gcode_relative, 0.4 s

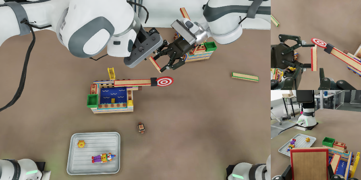R 445 -95 300, -46 77 -45, 86 50 -2, 63. L 418 -45 408, 22 -40 -89, -44 77 -46, 36. Camera 11 -1 904, 45 0 -89, 2 -100 1

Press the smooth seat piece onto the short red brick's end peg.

T1 G91 G1 X-0.4 Y-0.4 Z-0.1 A-0.1 B0.2 C0.0 S23.6
T2 G91 G1 X0.3 Y0.0 Z-0.3 A0.0 B0.0 C0.0 S35.7
